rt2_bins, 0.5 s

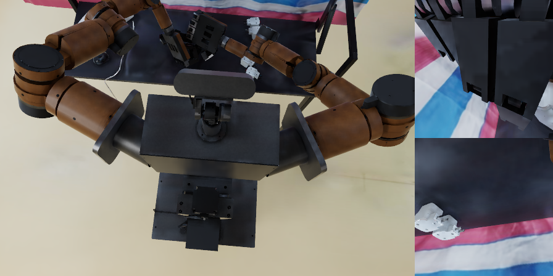R 543 77 66, 59 -13 -79, -71 -55 -44, 38, tips -94 -74 149, -104 -125 151, -70 -129 147, -37 -90 43, -19 -109 36. L 499 104 45, 70 -65 -29, -71 -67 -24, 13, tips -99 82 141, -89 104 140, -55 106 136, -37 90 43, -19 110 34. Camera -296 -2 1281, 27 1 -96, 8 -100 1

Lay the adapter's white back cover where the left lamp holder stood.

0 127 127 130 128 128 128 193 128 128 128 128 128 128 128 128 128 128 128 128 128 128 128 128 128 128 128 128 128 234 128 128 128 128 128 128 128 128 128 128 128 128 128 128 128
